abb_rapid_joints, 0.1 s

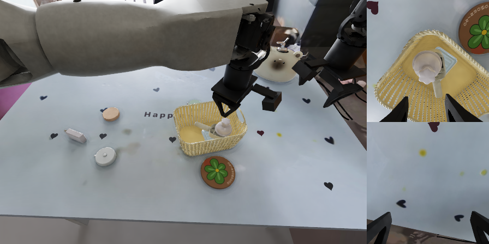R joints -88 -66 80 109 2 -26 99, 527 -294 162, 0 0 -100, 96 28 0, 89. L joints 99 26 -95 -104 8 38 86, 493 -59 134, 2 -1 -100, -78 63 -2, 40. Torso joints -555. Base. Head 0 51. Camera 159 62 492, 63 0 -78, 0 -100 0
T_ROB_R: MoveAbsJ [-88.4,-66.1,79.8,108.9,2.4,-26.2,99.3], vmax, fine, tool0;
T_ROB_R: g_MoveTo 89.1;
T_ROB_L: MoveAbsJ [98.6,26.4,-94.5,-104.4,8.0,38.4,86.4], vmax, fine, tool0;
T_ROB_L: g_MoveTo 40.4;
Set_torso [-555.0];
Set_base [0.0,0.0,0.0];
Set_head [0.0,51.2];

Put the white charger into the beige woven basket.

T_ROB_L: MoveAbsJ [98.3,26.4,-95.1,-104.4,8.0,38.4,86.4], vmax, fine, tool0;
T_ROB_L: g_MoveTo 41.0;
